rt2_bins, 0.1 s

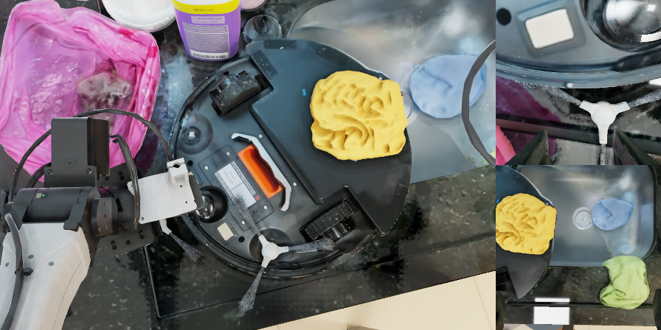R 279 -288 303, 45 3 -89, 3 -100 -1, 98. L 316 144 49, 15 -26 -95, -99 -11 -12, 44. Camera 163 40 790, 23 -6 -97, -23 -97 0

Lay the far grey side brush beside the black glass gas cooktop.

0 128 128 128 128 128 128 0 128 128 128 128 128 128 138
